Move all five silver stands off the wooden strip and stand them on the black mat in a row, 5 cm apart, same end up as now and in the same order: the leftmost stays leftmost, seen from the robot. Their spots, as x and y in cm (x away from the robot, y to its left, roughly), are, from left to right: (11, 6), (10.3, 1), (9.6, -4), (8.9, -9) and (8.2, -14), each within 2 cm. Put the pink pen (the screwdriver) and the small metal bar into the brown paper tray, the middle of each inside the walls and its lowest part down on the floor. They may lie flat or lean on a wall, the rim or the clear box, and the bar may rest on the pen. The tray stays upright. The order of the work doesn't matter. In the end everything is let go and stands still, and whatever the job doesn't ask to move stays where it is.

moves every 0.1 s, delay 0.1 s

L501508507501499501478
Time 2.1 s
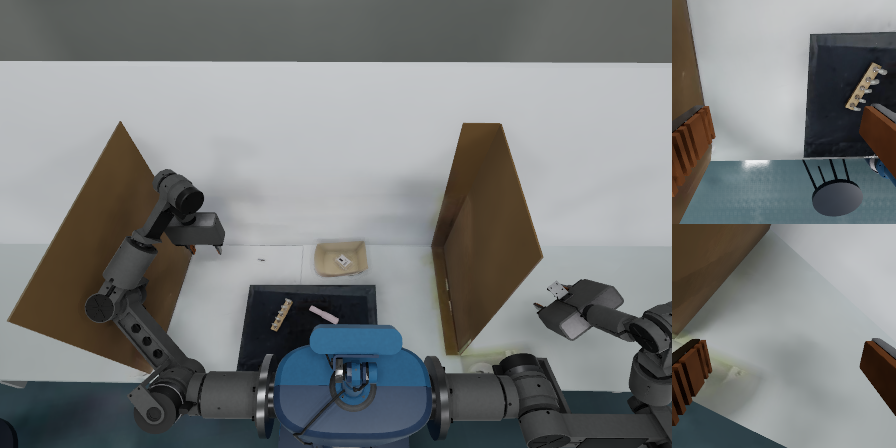C556 R631719344501581558579463550068 L408736382502600500600498500068

L503515514502498500478
L506527524504497501493
L508538532506496502500
L510545534506497502500
L511549535506498502500
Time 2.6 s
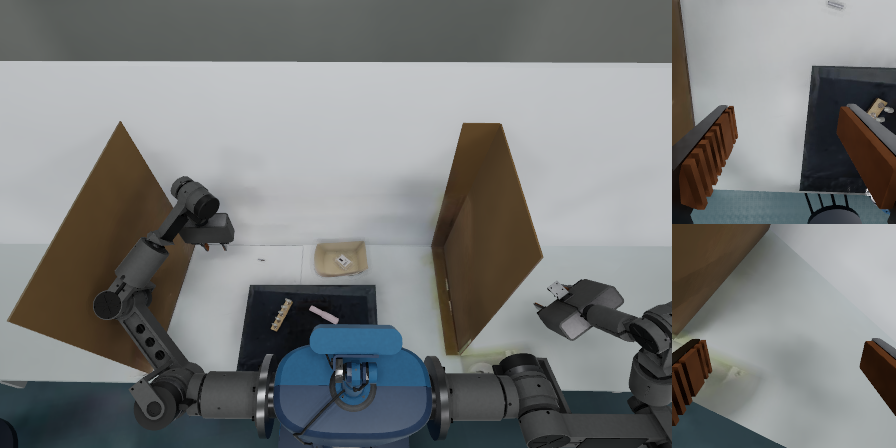C556 R631719344501581558579463550068 L411750394498600506600501505047

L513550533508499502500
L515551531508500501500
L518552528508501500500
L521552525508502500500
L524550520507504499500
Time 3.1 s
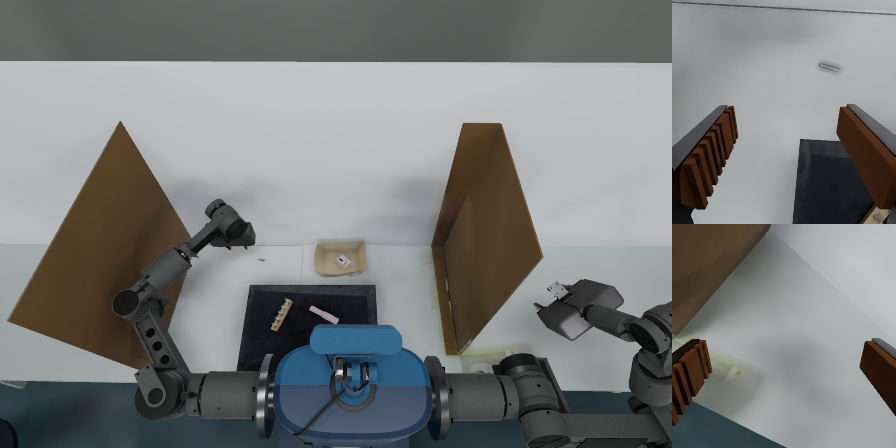C556 R631719344501581558579463550068 L419778411495598521600503507047

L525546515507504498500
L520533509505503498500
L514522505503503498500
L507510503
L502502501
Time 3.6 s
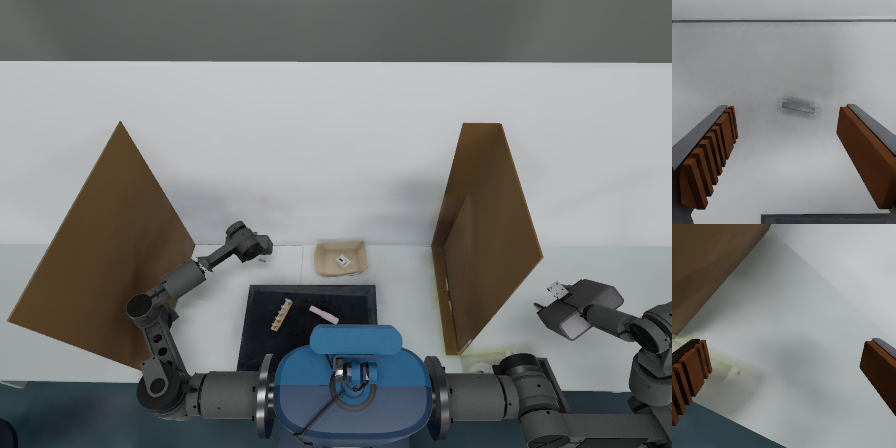C556 R631719344501581558579463550068 L429796417499595530600500501047

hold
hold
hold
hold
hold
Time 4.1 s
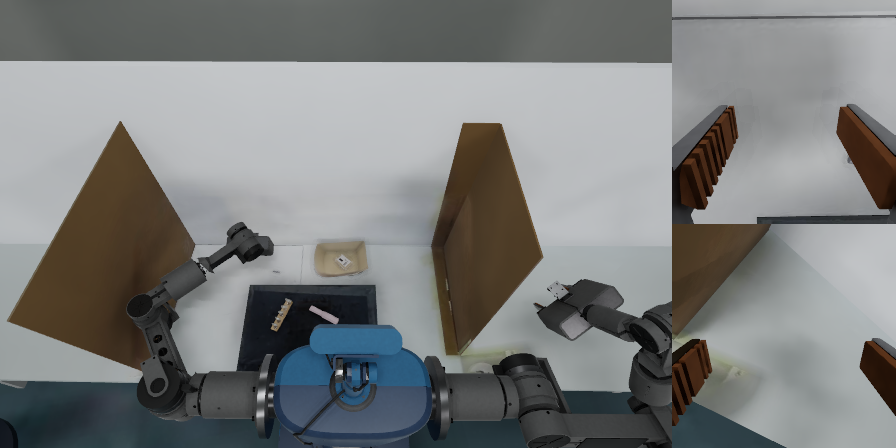C556 R631719344501581558579463550068 L430797417500595530600500500047

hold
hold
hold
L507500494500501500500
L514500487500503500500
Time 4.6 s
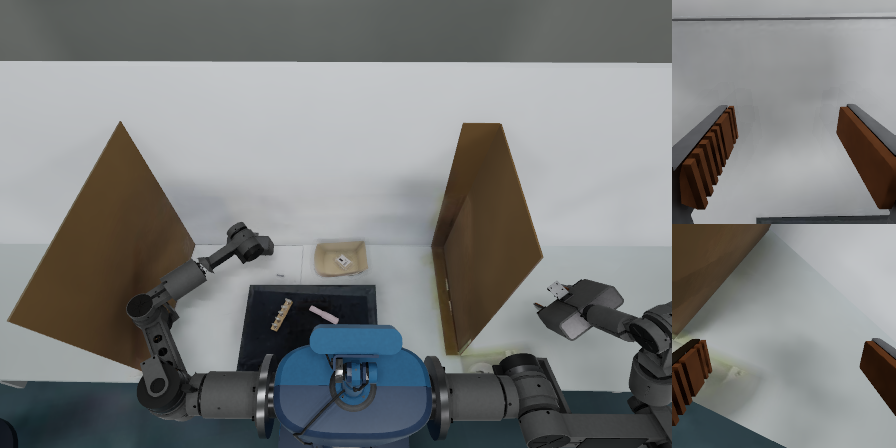C556 R631719344501581558579463550068 L430797416500595530600500500047

L527501477499506500500
L537501470498509500500
L534501472498509501500
L529502475498507501500
L518506485499504500500
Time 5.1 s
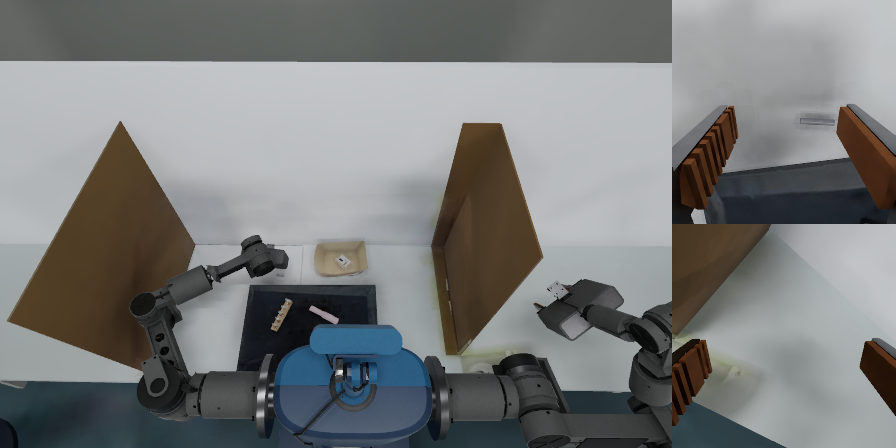C556 R631719344501581558579463550068 L445797404503596528599501488047

L508510495
L503506499
L501501499
hold
hold
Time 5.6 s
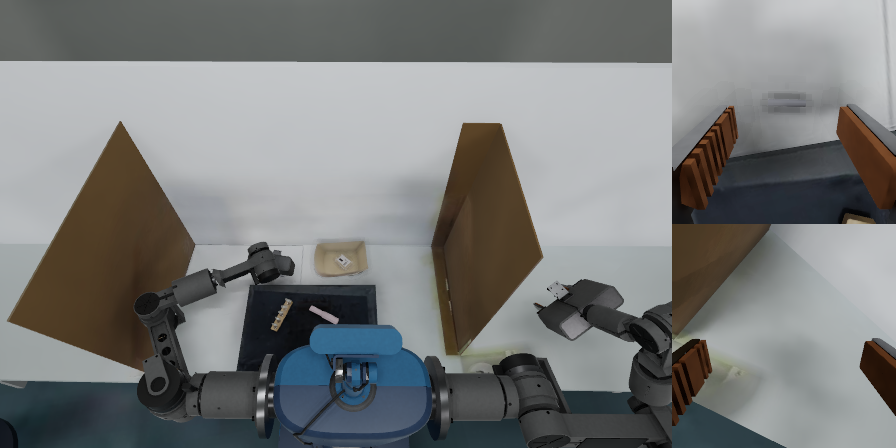C556 R631719344501581558579463550068 L449800401504596527599500485047

L501506503499500500491
L502512506497500500491
L502517505
L501519504498500500500
L501515501
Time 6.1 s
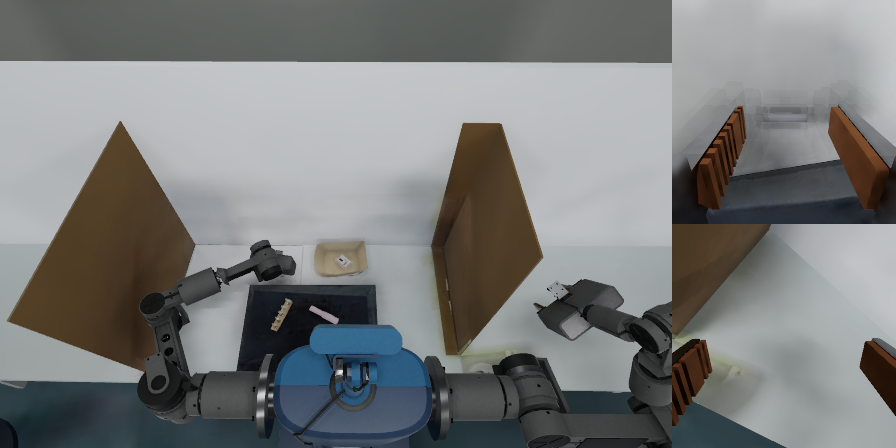C556 R631719344501581558579463550068 L450805403504597524599500485039

L501511501
L500506501
hold
hold
hold
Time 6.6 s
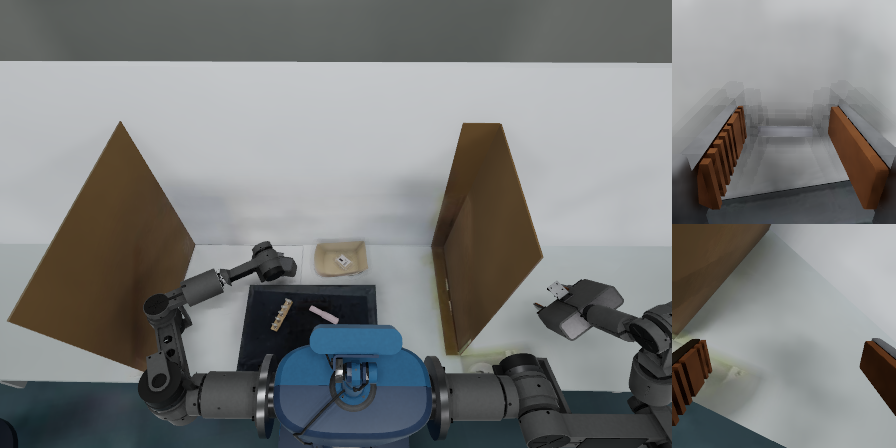C556 R631719344501581558579463550068 L450809403504597524599500485039

L500502499
L499504499
L499503500
hold
hold
hold
hold
L500501500
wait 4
L500500500500500500462
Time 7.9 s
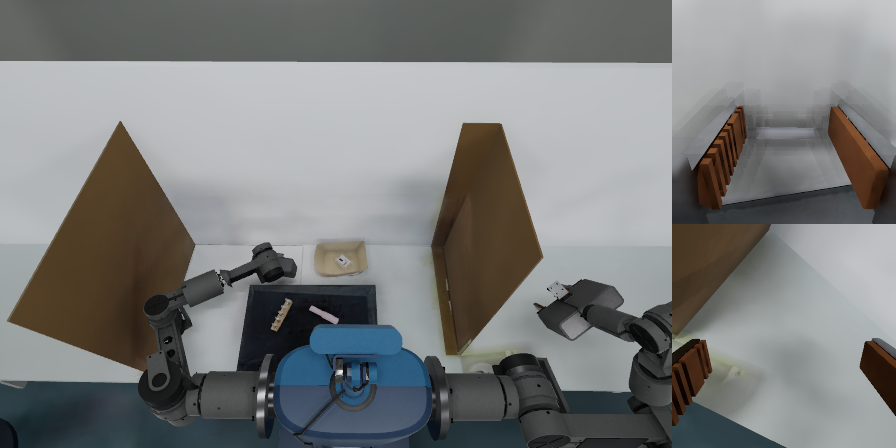C556 R631719344501581558579463550068 L450810403504597524599500485039

L500500500500500500462
L500501500500500500476
L500501500500500500476
L500500500500500500476
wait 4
L500490499
L501480498
L517476500501506499490
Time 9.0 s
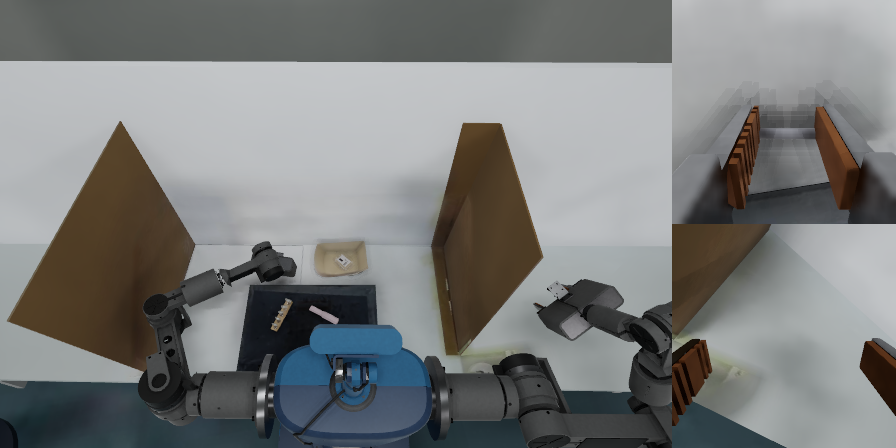C556 R631719344501581558579463550068 L450807403504597524599500485025

L532475503503512497490
L548479506506521495490
L559484508508528494490
L562487509510529493490
L562489510512529493490
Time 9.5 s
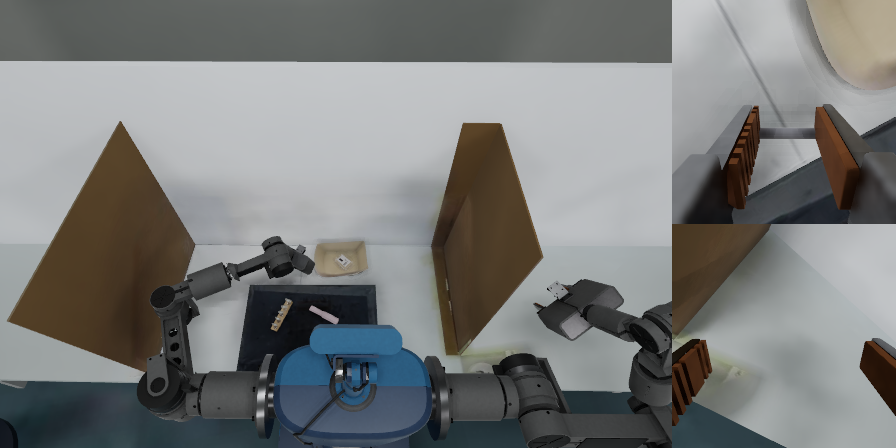C556 R631719344501581558579463550068 L473797406521593529586496449025

L554493508510522495490
L545496506507514497490
L529503504504508498490
L515510503502503499490
L506507502
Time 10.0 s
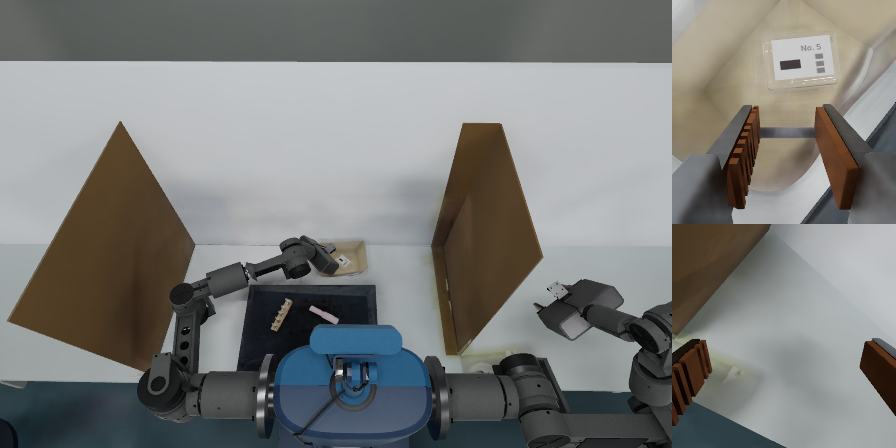C556 R631719344501581558579463550068 L496795410537587533566500425025

L502501500
hold
hold
L497508504
L495515507
L497521507
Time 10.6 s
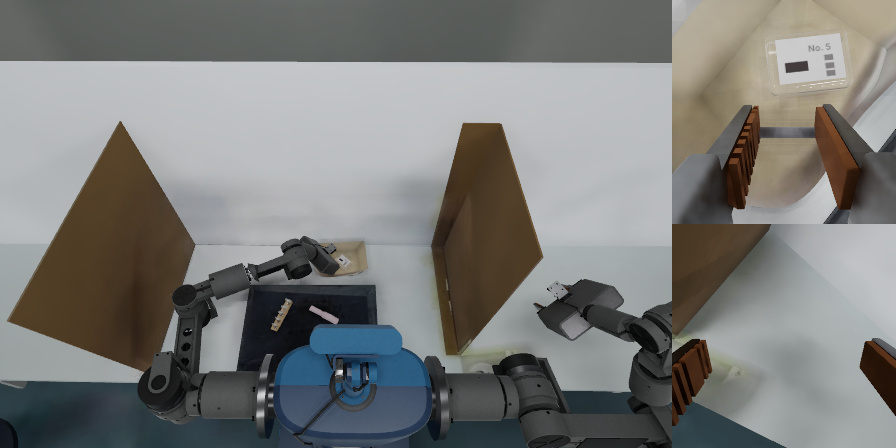C556 R631719344501581558579463550068 L496798411537587533566500425025

L500524507
L502518504
L502512502
L502506501
hold
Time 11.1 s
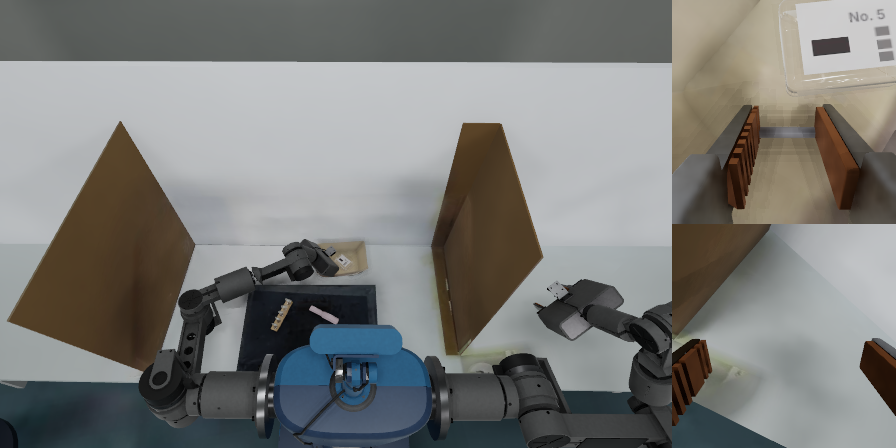C556 R631719344501581558579463550068 L496808414537587533566500425025

hold
hold
hold
L500500500500500500514
L500500500500500500509
hold
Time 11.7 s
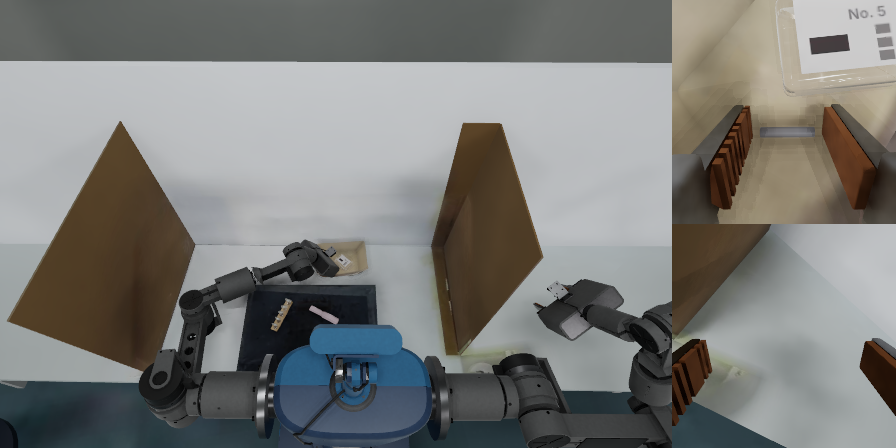C556 R631719344501581558579463550068 L496808414537587533566500425035

hold
hold
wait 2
L498490498
L496481496
L493474481499509503500
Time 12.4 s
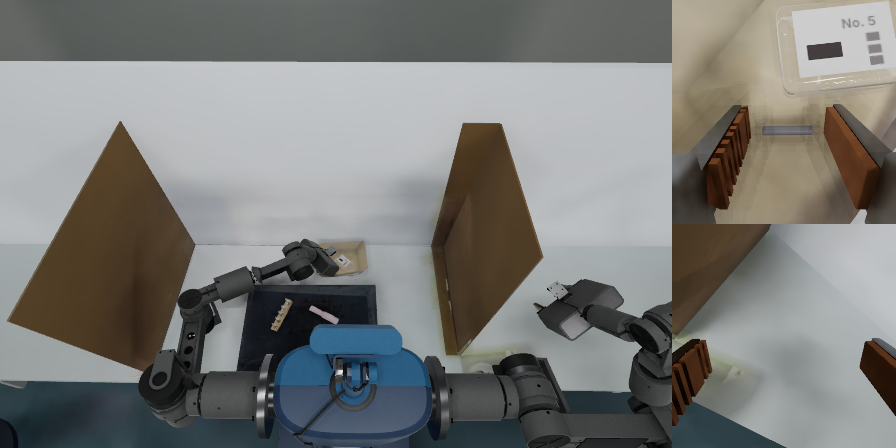C556 R631719344501581558579463550068 L496805413537587533566500425034

L492469466499517506500
L492475459498526507500
L493483455497534507500
L495488455497535505500
L496490457498536503500
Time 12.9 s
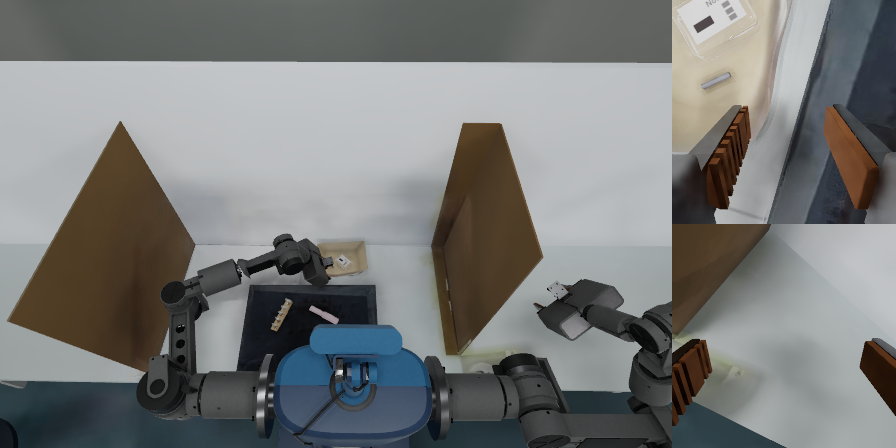C556 R631719344501581558579463550068 L492793393538592512523503403034

L496491455497536501500
L496492453497536499500
L496494457497528498500
L497496462497520497500
L499503476499512498500
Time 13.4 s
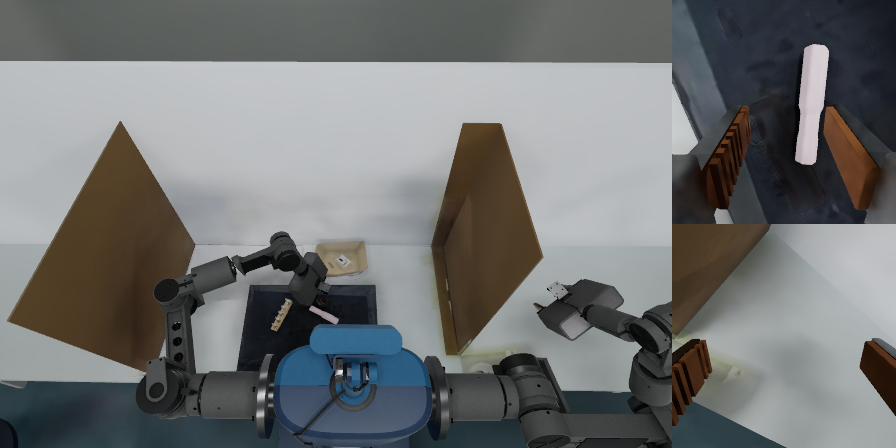C556 R631719344501581558579463550068 L490789369537591483460500408034

L501510489500504499500
L501507495
L500502499
hold
hold
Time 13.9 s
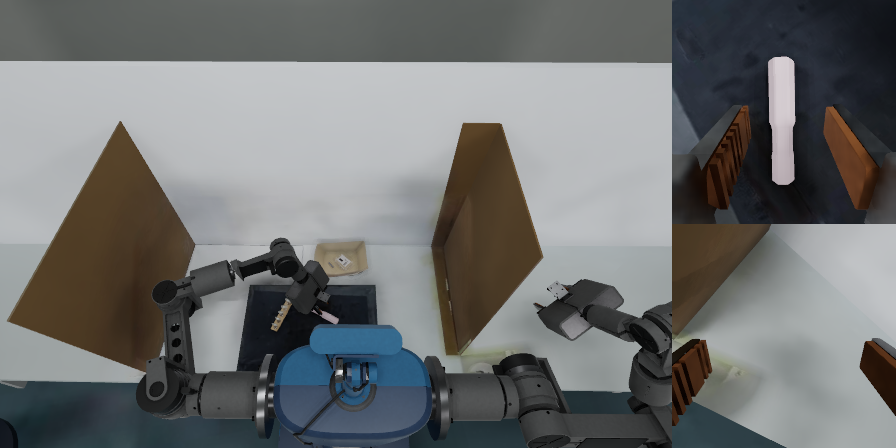C556 R631719344501581558579463550068 L491791364537591480453500412034

L502511500500500501506
L503522501500500501506
L505531498
L506537497500501500500
L505529497
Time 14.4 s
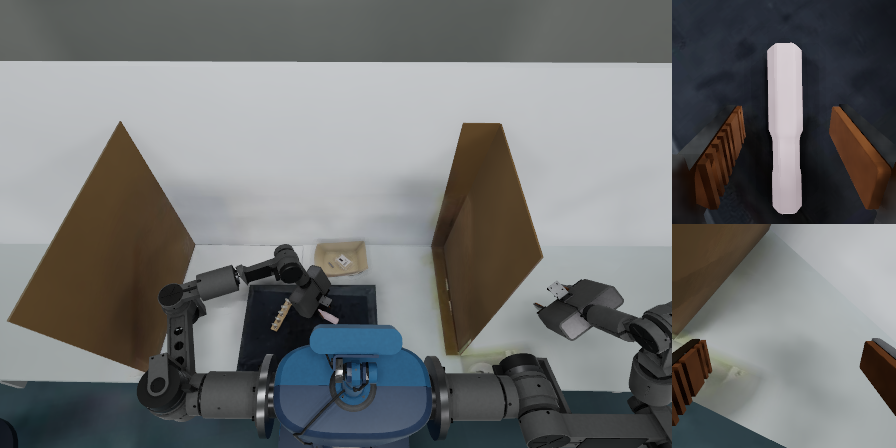C556 R631719344501581558579463550068 L492802364536591480452500412040

L504518497
L502508499
L500502499
hold
hold
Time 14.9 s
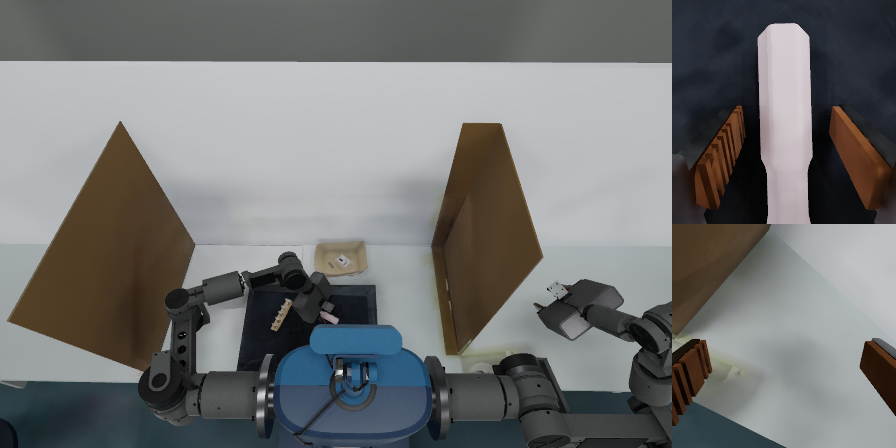C556 R631719344501581558579463550068 L493808363536591480452499412040

hold
L500500501500500500460
L500500500500500500460
L500500500500500500479
L500500500500500500479
L500500500499500500479
hold
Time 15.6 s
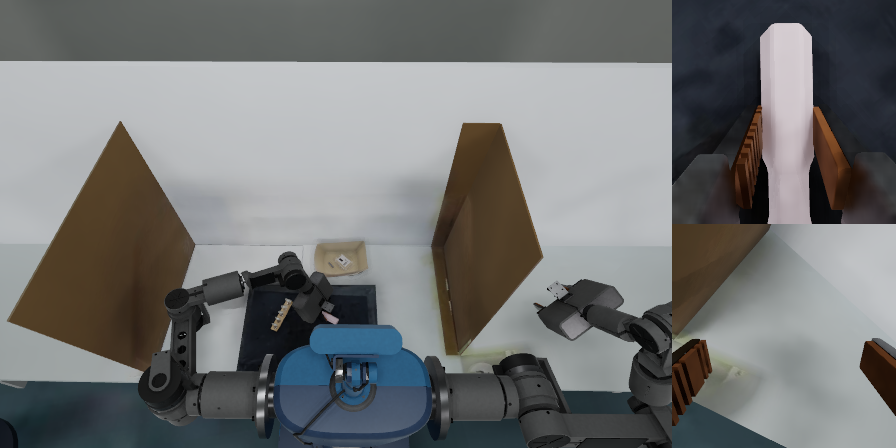C556 R631719344501581558579463550068 L493808363536591480452499412021

hold
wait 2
L498492501
L497483502
L497478516504496502490
L498476529507493505490
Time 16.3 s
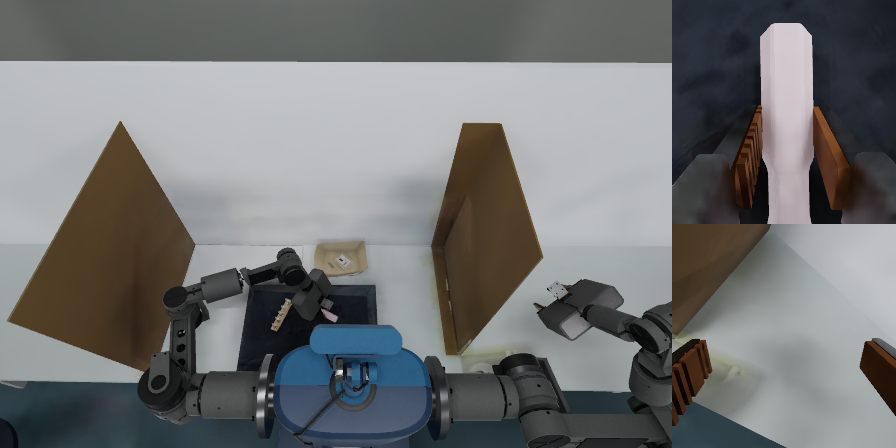C556 R631719344501581558579463550068 L493804365536591481453500412021

L500479543513488508490
L502482553519482511490
L503485556522479510490
L503488556524478509490
L503489556525480507490
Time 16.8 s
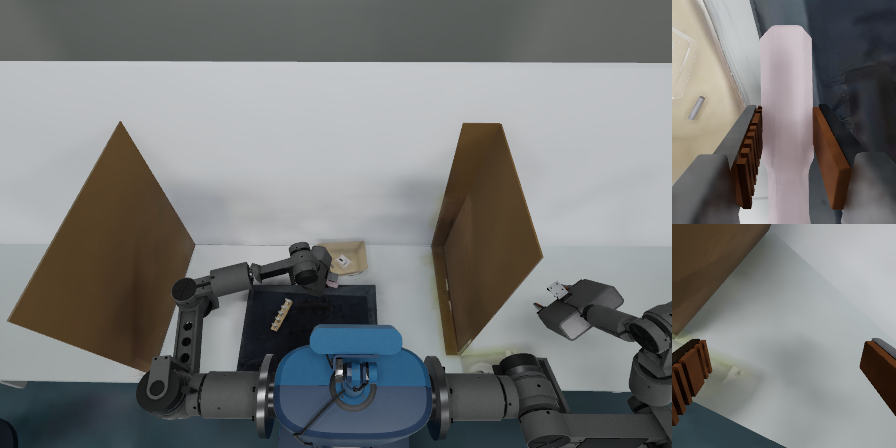C556 R631719344501581558579463550068 L492793391520596520483524404021

L504489555524481505490
L504493546518486503490
L504496536513492502490
L502503523507495501490
L501510511
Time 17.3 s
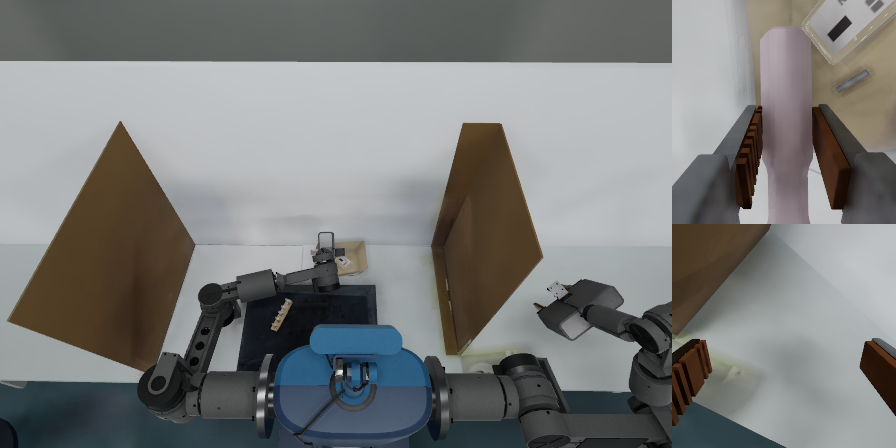C556 R631719344501581558579463550068 L494790416503583555505555417021

L500507505
L500502501
hold
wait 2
L500505500503498500490
L500511500506496500490
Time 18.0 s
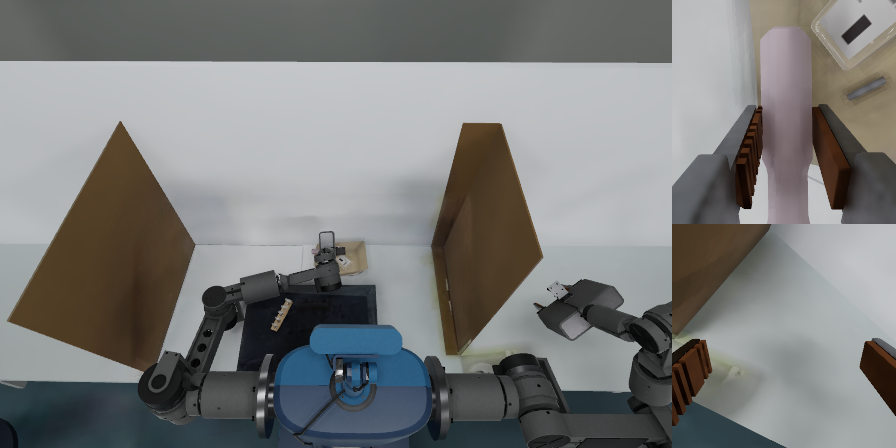C556 R631719344501581558579463550068 L494792419502582557507557418021

L500515500509495501490
L499517501511494502490
L500519502506496501490
L500520505502498500490
L500515506
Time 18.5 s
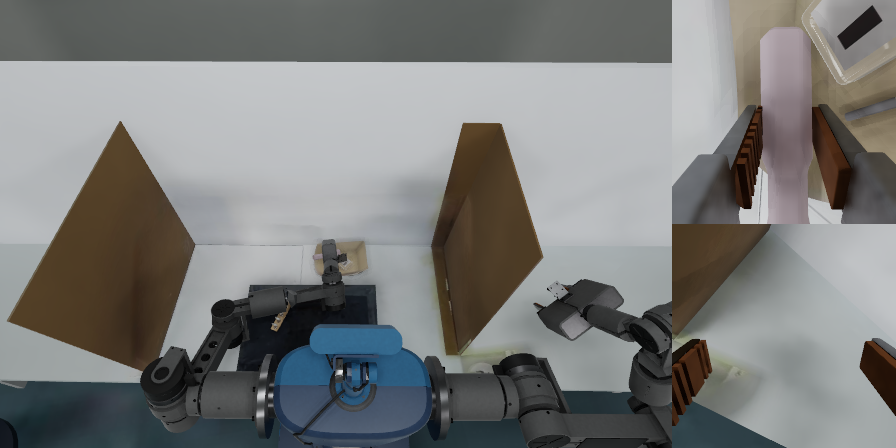C556 R631719344501581558579463550068 L494801420496574568512568427021

L500512504
L500506501
hold
hold
hold
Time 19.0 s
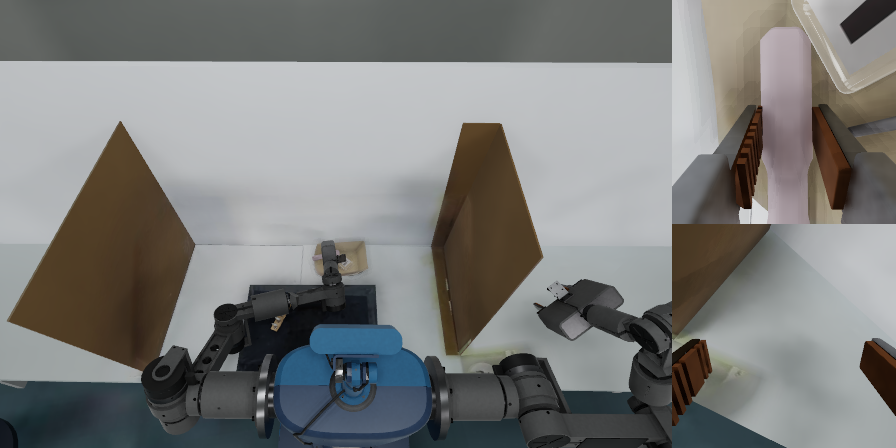C556 R631719344501581558579463550068 L493805421495573568513568428021

L500500501500500500514
L500500500500500500509
hold
hold
hold
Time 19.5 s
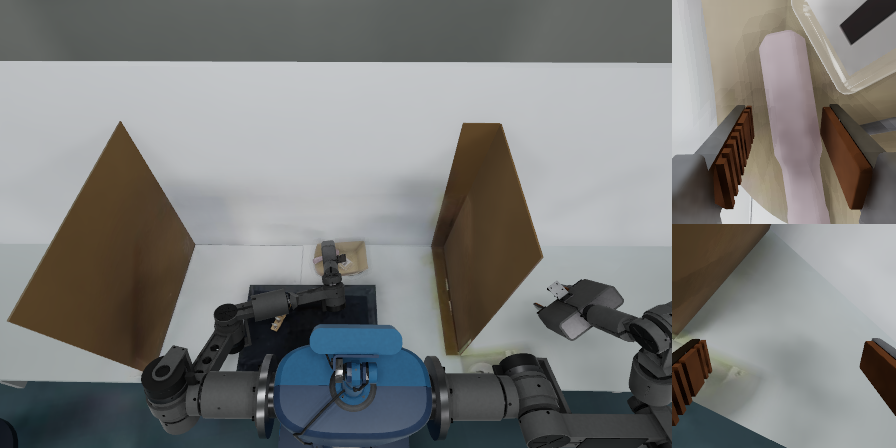C556 R631719344501581558579463550068 L493805421495573568513568428031

hold
hold
L500490497
L501481493
L494474481497502501500
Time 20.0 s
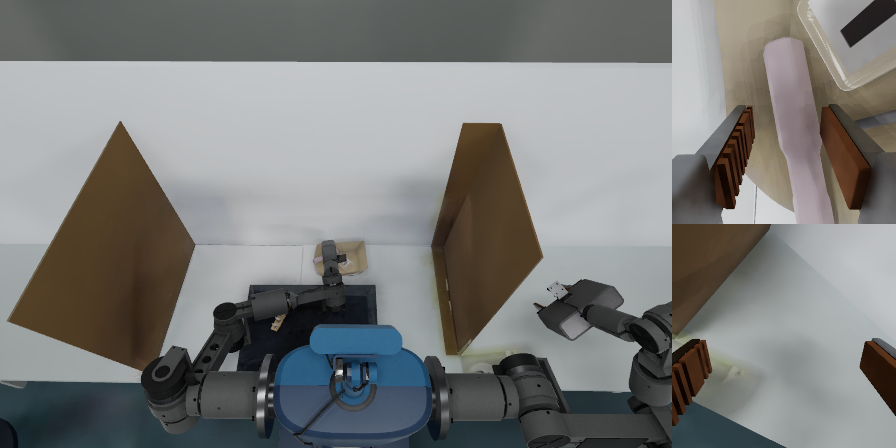C556 R631719344501581558579463550068 L494802420495573568513568428031

L486469471493503503500
L473478463485507505500
L464487455478512506500
L458493454475513506500
L458498454473515505500
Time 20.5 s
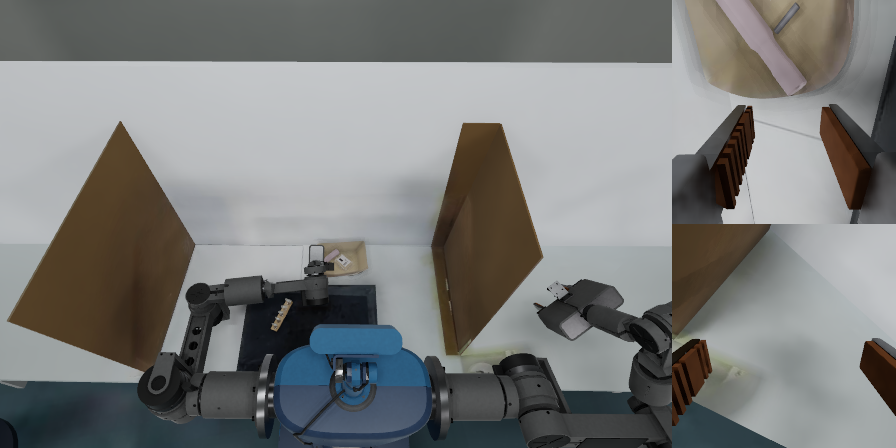C556 R631719344501581558579463550068 L481791400497589546496546411031

L459500454473515503500
L460501455475514502500
L467505463481510500500
L474509471487506499500
L485514484493504500500
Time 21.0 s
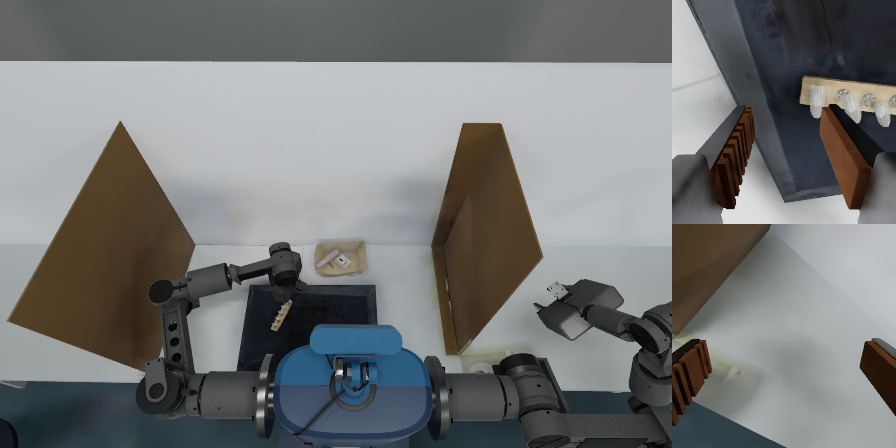C556 R631719344501581558579463550068 L462792377500600505470505405031

L495518495497501500500
L499511499
L500503500
hold
hold
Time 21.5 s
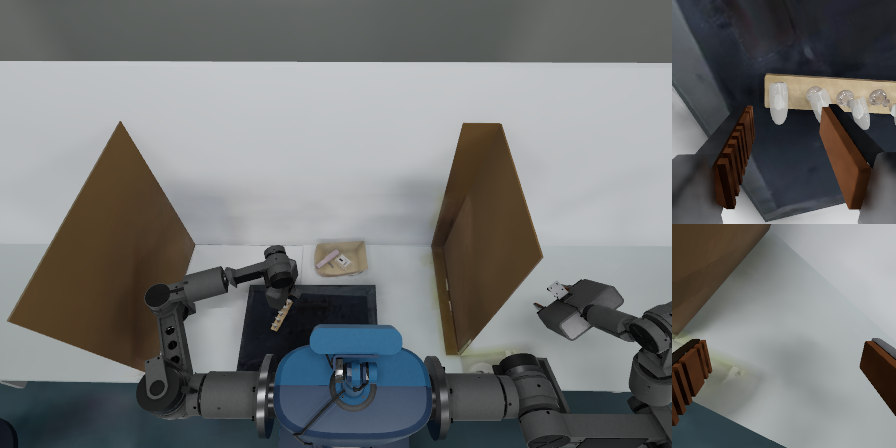C556 R631719344501581558579463550068 L459798374500600500467500406031

hold
L500500500500500500483
L500500500500500500483
L500500500500500500494
hold
hold
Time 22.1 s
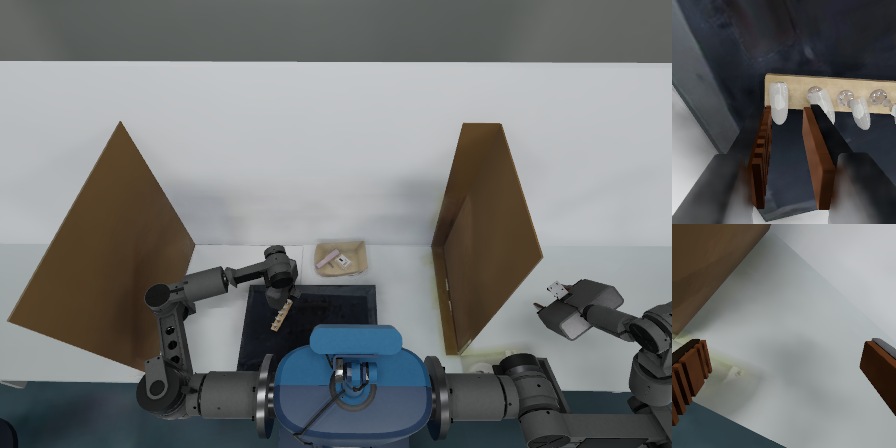C556 R631719344501581558579463550068 L459798374500600500467500406014

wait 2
L502509502
L504517503500501500500
L502517501
L500515500
L500508500
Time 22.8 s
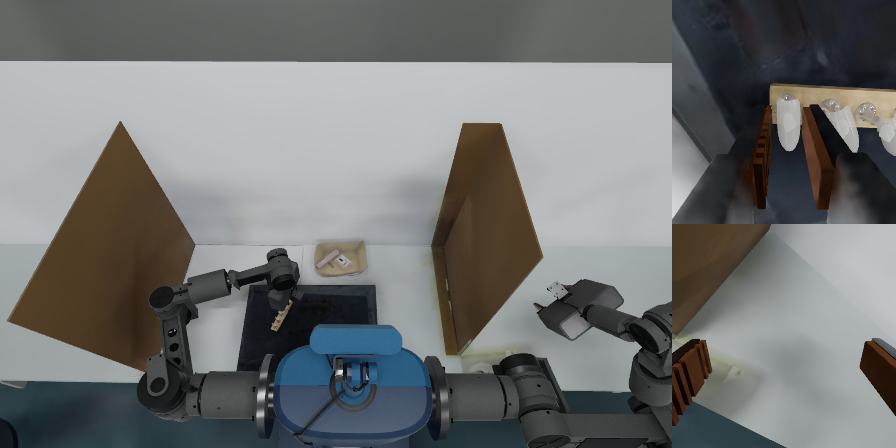C556 R631719344501581558579463550068 L460804375500600500467500406014

hold
hold
hold
L500500500500500500486
L500500500500500500486
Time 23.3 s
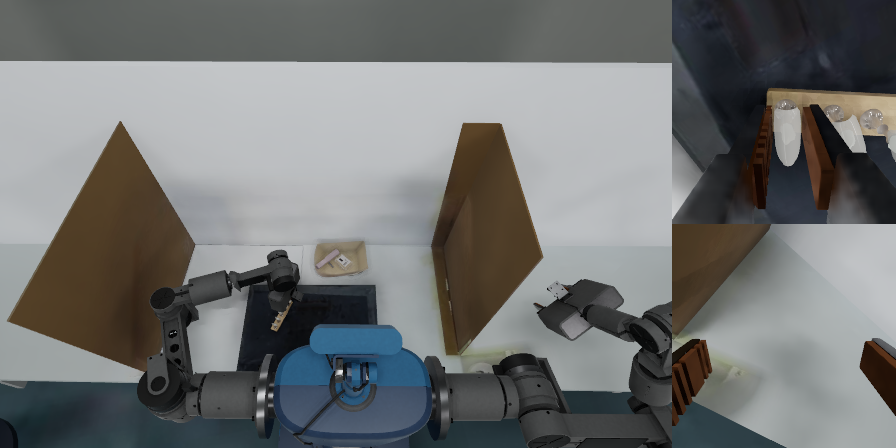C556 R631719344501581558579463550068 L460805375500600499467499406009

hold
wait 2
L500490500
L500480500
L510477495
L519476490
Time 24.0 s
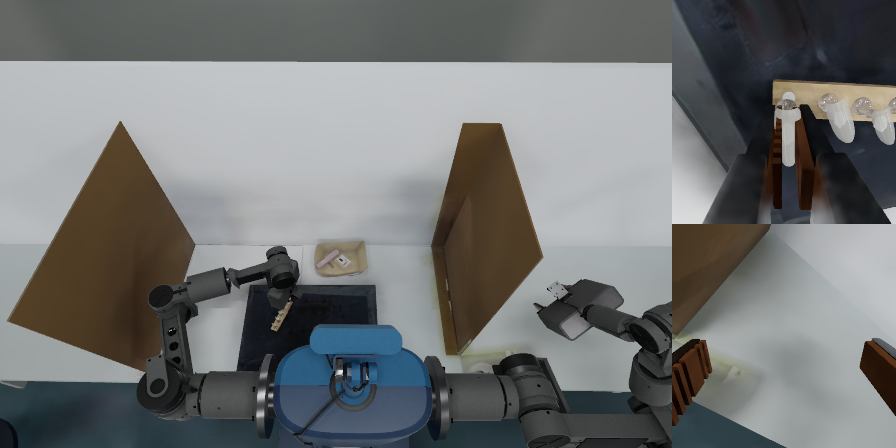C556 R631719344501581558579463550068 L461800375500600500467500406005

L535485481
L548494473
L552501470
L553505470
L553508470
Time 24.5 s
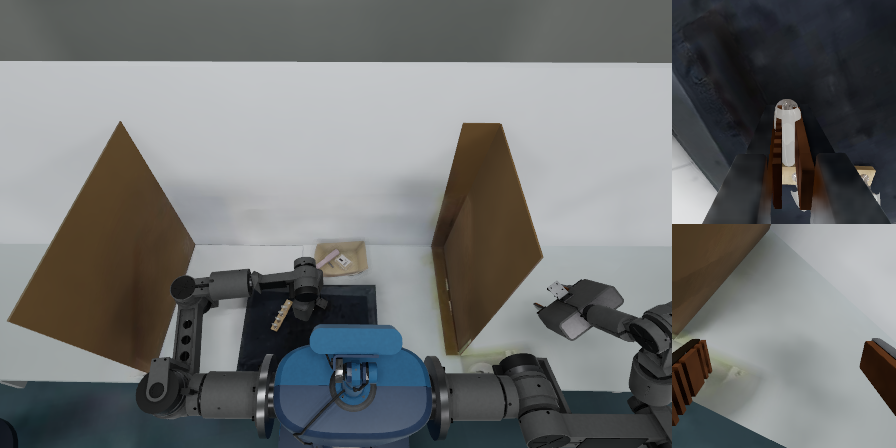C556 R631719344501581558579463550068 L483795363500600500467500406005

L553510470
L543515475
L533518480
L518517489
L506516495
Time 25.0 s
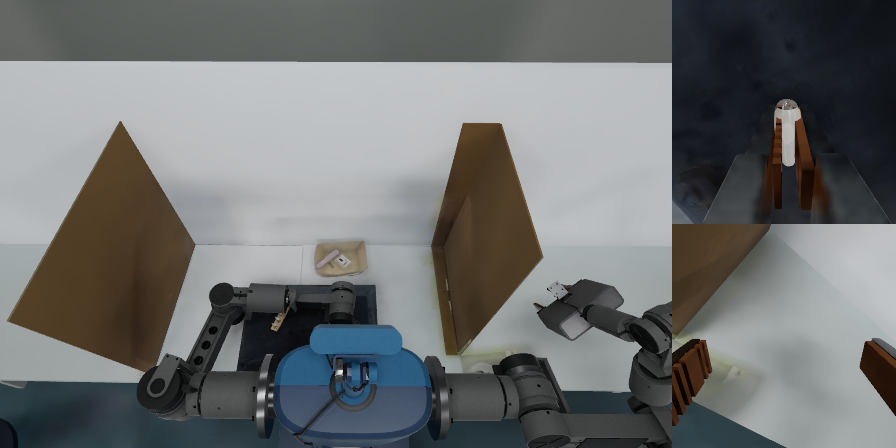C556 R631719344501581558579463550068 L505802350500600500466500406005

L501512499
L500507499
L500503500
hold
hold
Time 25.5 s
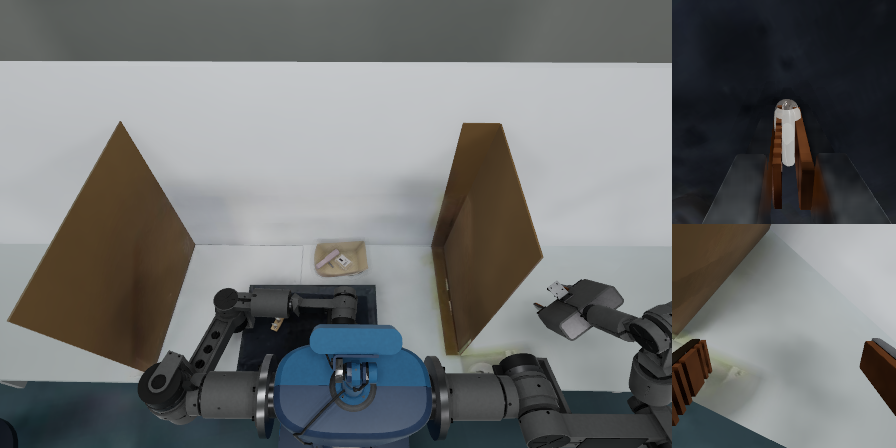C556 R631719344501581558579463550068 L506807350500600500467500406005

hold
L500500500500500500514
L500500500500500500509
hold
hold
hold
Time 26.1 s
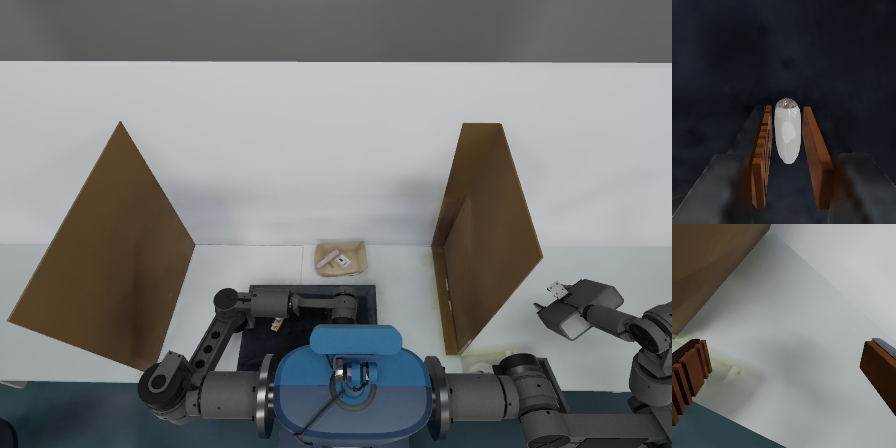C556 R631719344501581558579463550068 L506807350500600500467500406014

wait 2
L500491500
L500481500
L490477504
L481476508
L465482515500498500500
L451488521501497500500
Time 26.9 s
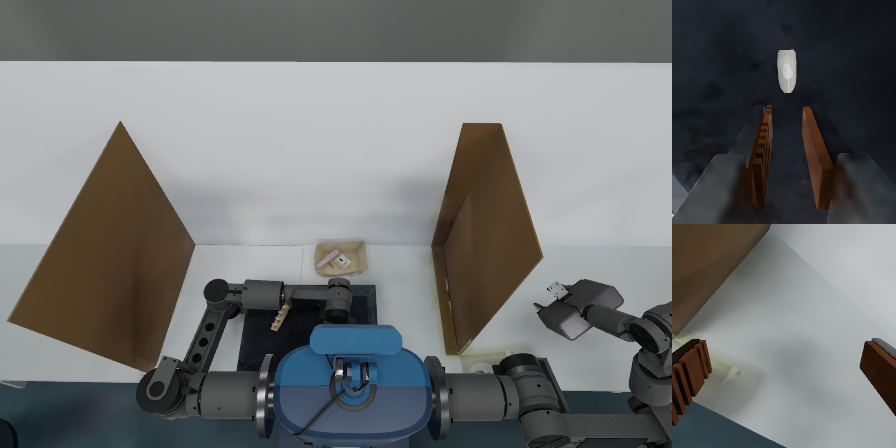C556 R631719344501581558579463550068 L500797352500600500467500406014

L446493523501497500500
L445497523500496500500
L445499523500496500500
L445500523500496500500
L454501519500497500500
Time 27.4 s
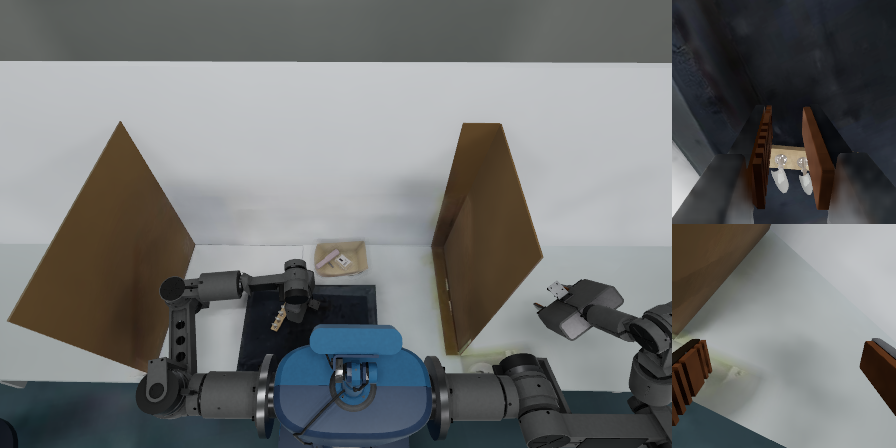C556 R631719344501581558579463550068 L471794364500600501472500404014

L462502516
L477508509
L490512504500498500500
L497507501
hold
